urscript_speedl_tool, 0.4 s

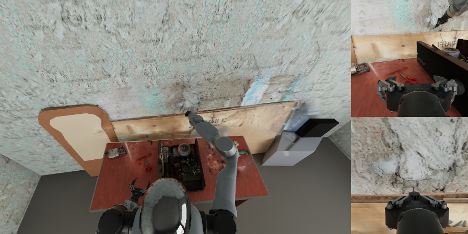R 130 1012 951, -12 53 84, 99 0 14, 1. L -218 1120 371, 20 31 93, 98 -1 -20, 102. Camera 1244, 1 75 66, 100 -1 0

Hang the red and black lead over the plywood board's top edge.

speedl(in_tool([-0.023, 0.003, 0.014, 0.00, 0.00, 0.00]), a=5) # right
rq_move(255) # right
speedl(in_tool([0.000, 0.000, 0.000, 0.00, 0.00, 0.00]), a=5) # left
rq_move(0) # left
